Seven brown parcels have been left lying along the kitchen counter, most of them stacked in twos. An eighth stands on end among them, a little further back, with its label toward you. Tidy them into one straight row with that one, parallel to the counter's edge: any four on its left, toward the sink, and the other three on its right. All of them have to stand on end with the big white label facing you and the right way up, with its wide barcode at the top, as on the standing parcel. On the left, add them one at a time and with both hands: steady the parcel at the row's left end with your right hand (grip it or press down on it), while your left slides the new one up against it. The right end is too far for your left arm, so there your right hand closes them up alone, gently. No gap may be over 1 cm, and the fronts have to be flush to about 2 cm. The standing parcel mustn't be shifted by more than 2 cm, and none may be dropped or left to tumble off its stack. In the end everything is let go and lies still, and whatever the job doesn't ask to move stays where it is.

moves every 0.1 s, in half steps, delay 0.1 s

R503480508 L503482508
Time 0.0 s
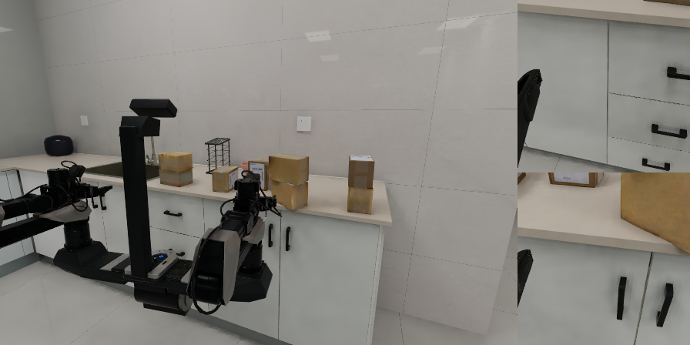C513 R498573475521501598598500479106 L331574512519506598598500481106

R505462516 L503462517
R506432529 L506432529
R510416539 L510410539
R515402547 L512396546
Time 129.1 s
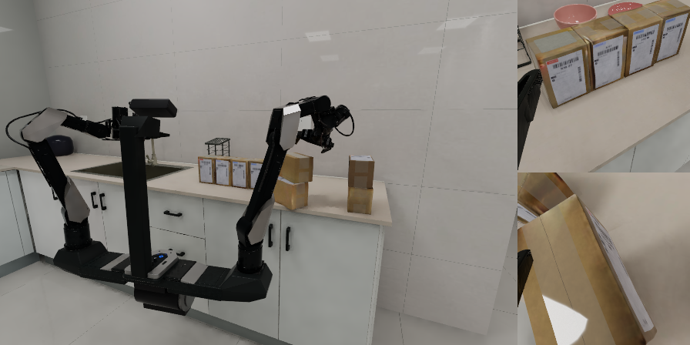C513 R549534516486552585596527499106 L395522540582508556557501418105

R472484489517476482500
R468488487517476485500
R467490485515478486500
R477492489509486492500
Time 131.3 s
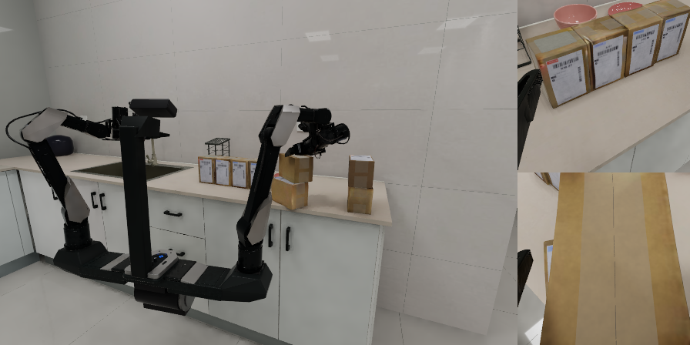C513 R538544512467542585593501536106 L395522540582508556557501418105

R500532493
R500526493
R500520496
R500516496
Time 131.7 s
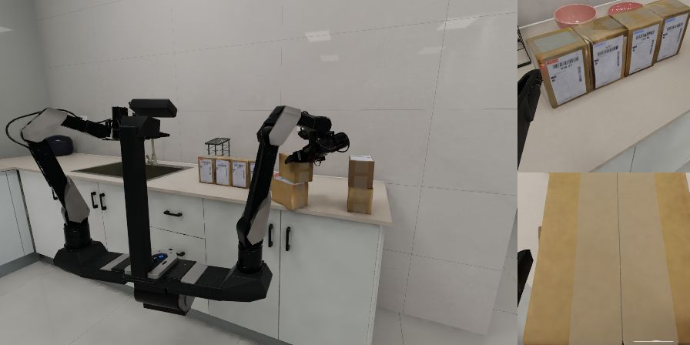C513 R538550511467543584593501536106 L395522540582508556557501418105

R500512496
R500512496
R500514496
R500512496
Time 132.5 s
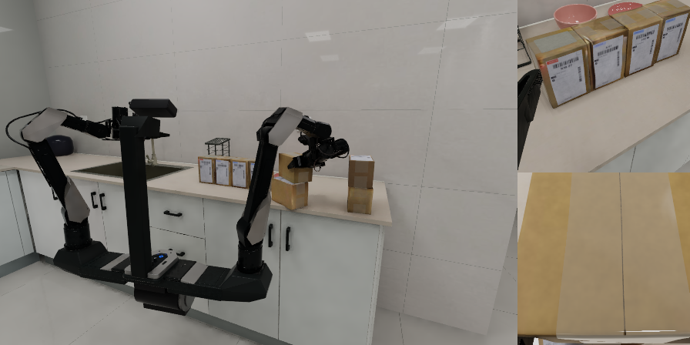C513 R538554510467543584593501536079 L395522540582508556557501418105

R499498498502500499484
R499498498502500499484
R502498499500500500484
R500498500
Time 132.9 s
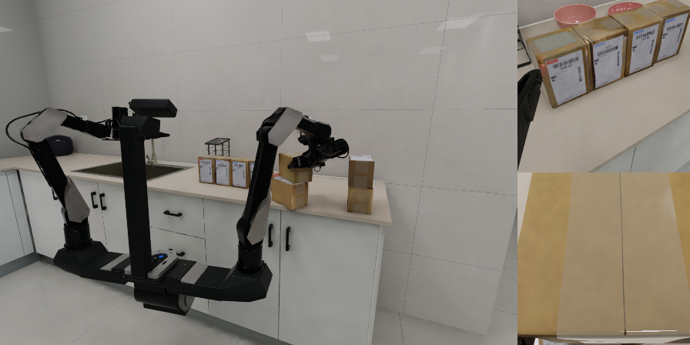C513 R538554510468543584593500536079 L395522540582508556557501418105

hold
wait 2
R500478500 L504504507491498496500
R498454501 L507508515484496493500
R497452507506498491490 L509512523476494491500
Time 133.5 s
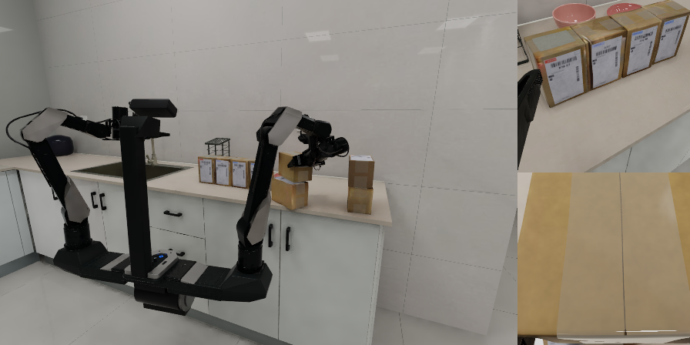C513 R538550510468543584593501536078 L395522540582509557557494418105

R493466511509496485490 L511518529469492488500
R478468518515494479490 L510518531468490487500
R467462523520490471490 L510520531468488487500
R456458525522488467490 L511520529468490487500
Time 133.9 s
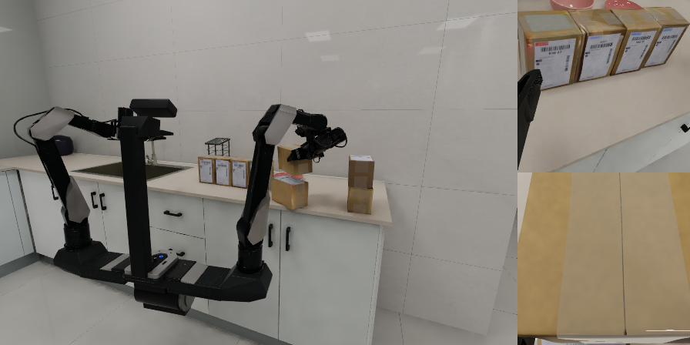C513 R536544513471540587591485538078 L397526546579514560561470426105

R454456524522486467490 L510522527468490487500
R448460523521484466490 L509524525467490488500
R448464523521486466490 L506524522467492488500
R442470524521486466490 L504524518467492488500
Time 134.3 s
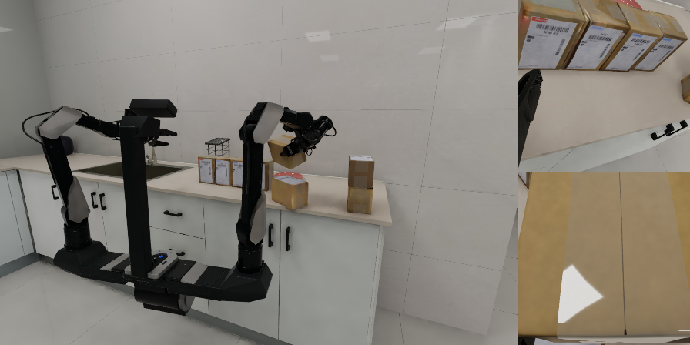C513 R528536518471534590582460541078 L399530551577520561561448440105

R439474523521484466490 L503526517466492486500
R433480525519482467490 L504526514466494486500
R434486527519482467490 L502526511467494488500
R429490530519482467490 L499524510467494488500
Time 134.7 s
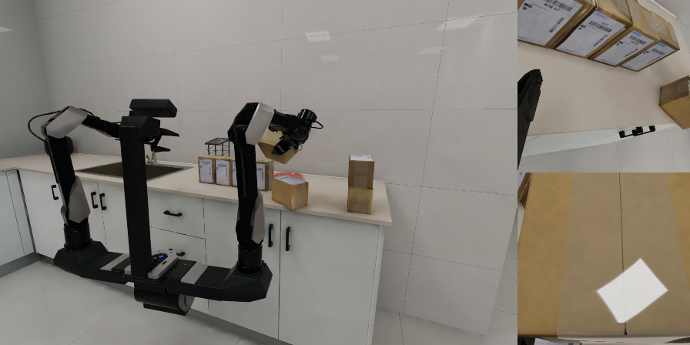C513 R517533523469529591565437542078 L399535553576527558557429459105

R427494531519484467490 L498522508467494488500
R422498530520482469490 L497522507468494489500
R421500528520482471490 L499520506468494489500
R445502518512488481490 L499512506480496494500
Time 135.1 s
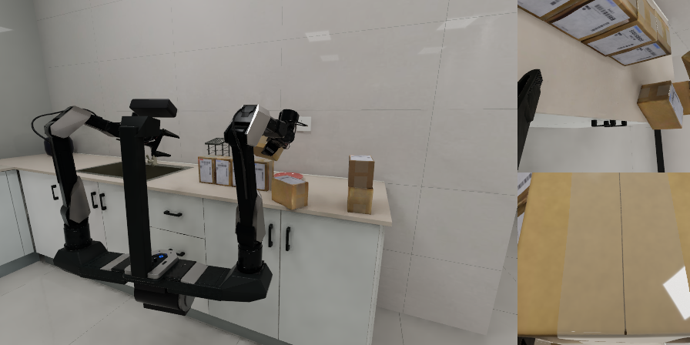C513 R503533530467524591545419538078 L399539554577534554551416480105

R444502516512488481490 L498512504480496494500
R437502520517488475490 L497512502473494491500
R441502515514486482490 L498510504480496494500
R440504514513486483490 L499510506480496494500
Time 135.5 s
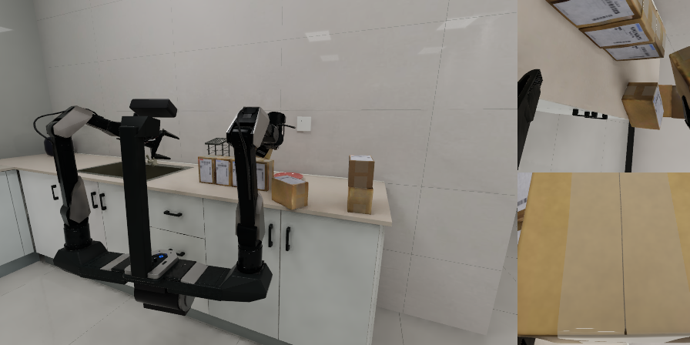C513 R493534533462521590531411534078 L398541554577538551547412494105

R433502518517488475490 L498512504473494491500
R440504514513486483490 L498510504479496492500
R437506513513486483490 L498508504479494492500
R433506518519486477490 L499510506471492492500
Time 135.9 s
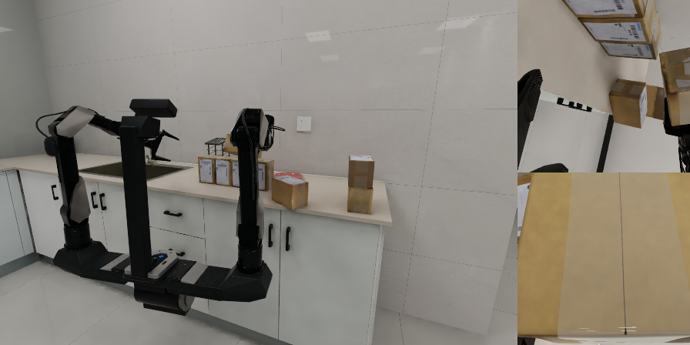C513 R481534536459517590512404524078 L398543555578542547540409514105

R441506511513486483490 L500508504480496494500
R441508511511486484490 L500508504480494494500
R434504515519486477490 L499508503470492490500
R445504510513488483490 L499506503480496494500
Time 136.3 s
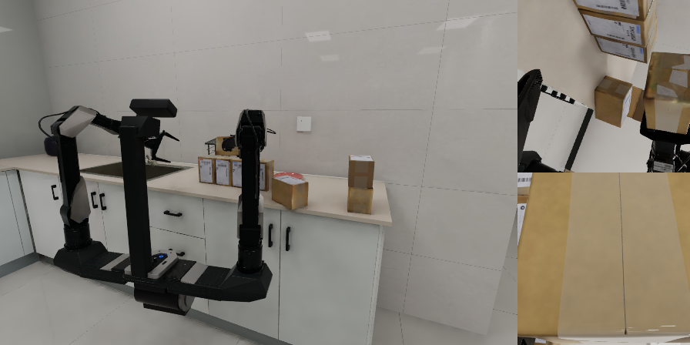C513 R471535538454514588498401514078 L398544555578545543534411530105

R446508512511488484490 L500506507480494494500
R438506517519486477490 L501508506470492490500
R424508521524482474490 L504510507466490491500
R425516523522482475490 L504510507466490491500
